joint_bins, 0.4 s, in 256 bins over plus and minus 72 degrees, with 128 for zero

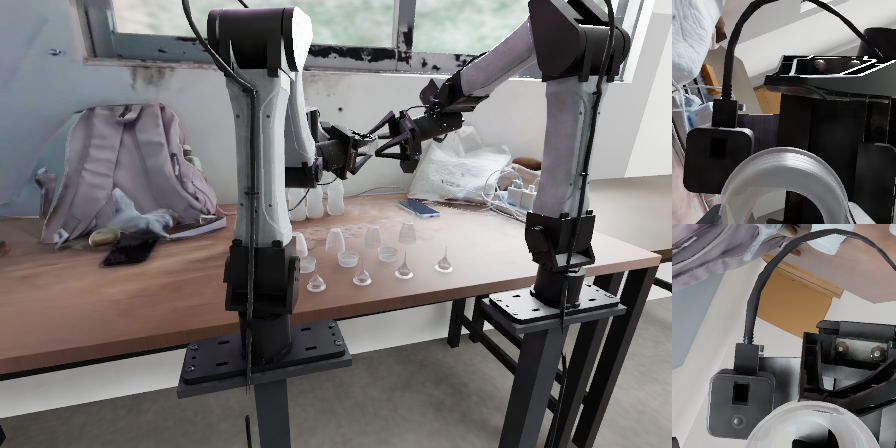R joints 3 96 72 -29 -68 102, 369 -52 235, 17 94 -30, -90 2 -44, 70. L joints -20 99 39 67 47 -76, 357 -28 230, 40 -91 9, -34 -6 94, 37. Camera -369 230 324, 91 -23 -34, -24 -97 0

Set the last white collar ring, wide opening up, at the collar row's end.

128 128 128 128 128 128 184 128 128 128 128 128 128 69
